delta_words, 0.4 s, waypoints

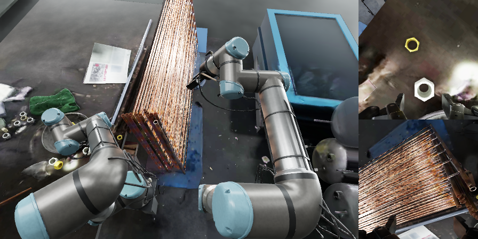R 82 677 616, -40 87 30, -60 1 -80, 87. L -490 966 405, 0 100 1, -85 0 -52, 61. Camera 1037, 2 86 52, 100 -2 0

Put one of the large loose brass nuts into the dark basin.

R right 0 tipaway 0 L left 2 down 47 near 2 tipaway 0 close 1
